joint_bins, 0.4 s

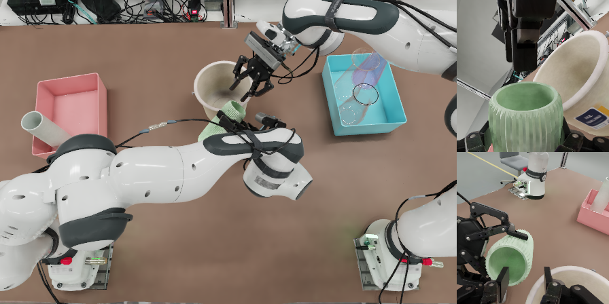R joints 1 24 36 -102 43 115 -121, 429 -28 284, -46 64 -62, 75 65 12, 44. L joints -78 43 0 -84 63 81 -81, 376 9 230, 77 57 -28, 19 -62 -76, 73. Camera -62 -14 1057, 35 2 -94, 0 -100 -2

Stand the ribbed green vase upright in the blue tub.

133 132 129 126 129 136 127 131 128 128 128 128 128 128 128 97
